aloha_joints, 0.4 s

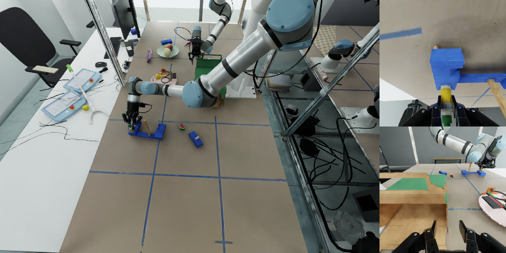R joints 32 -75 84 7 120 8, 364 -152 119, 2 86 -51, 100 -2 -1, 53. L joints -55 -144 -42 -90 -86 62, 787 510 81, 12 70 -70, -98 18 1, 26. Camera 388 1115 996, 1 -56 -83, -100 -3 1
[-0.966, -2.515, -0.730, -1.567, -1.508, 1.074, 0.29, 0.566, -1.307, 1.459, 0.120, 2.090, 0.145, 0.61]

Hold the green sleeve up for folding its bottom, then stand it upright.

[-0.966, -2.515, -0.730, -1.567, -1.508, 1.074, 0.00, 0.533, -1.244, 1.403, 0.106, 2.055, 0.135, 0.60]
